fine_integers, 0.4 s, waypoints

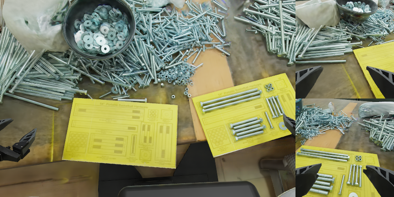R 253 -415 155, 77 29 -57, 35 -94 -1, 79. L 249 397 144, 73 -33 -60, -40 -92 3, 79. Camera 93 33 804, 33 -1 -94, -4 -100 0
25335,-41509,15478,-26031,-4682,-13548,7880,24899,39709,14383,25894,-5209,12805,7880

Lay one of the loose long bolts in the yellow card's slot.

25335,-41509,15478,-26031,-4682,-13548,7880,25818,40186,14314,25966,-7004,12084,7880
